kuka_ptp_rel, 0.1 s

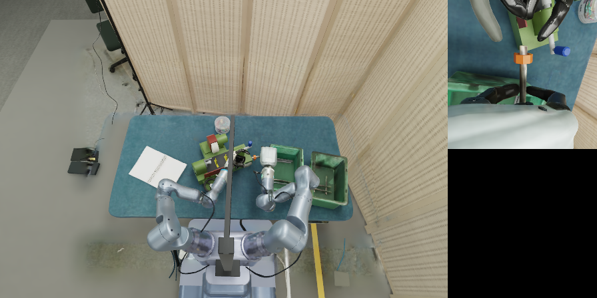R joints 64 -84 15 -120 -15 109 -55, 451 -177 232, 34 5 -94, 93 16 34, 9, tips 1 107 99, -20 120 129, -26 79 87, -42 75 79, -59 69 78. L joints -60 -109 -31 -96 30 68 -12, 436 -99 236, 16 -99 0, 99 16 0, 46, tips 4 86 124, 21 127 146, 30 69 105, 44 68 91, 58 62 77. Camera -152 -7 1407, 48 3 -88, 3 -100 -2

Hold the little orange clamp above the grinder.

R: PTP_REL {A1 -0.04, A2 0.00, A3 0.01, A4 0.02, A5 -0.09, A6 0.00, A7 -0.02}
R: GRIP(0.0)
L: PTP_REL {A1 -0.31, A2 -0.26, A3 -0.09, A4 0.25, A5 -0.06, A6 -0.04, A7 0.09}
L: GRIP(52.7)
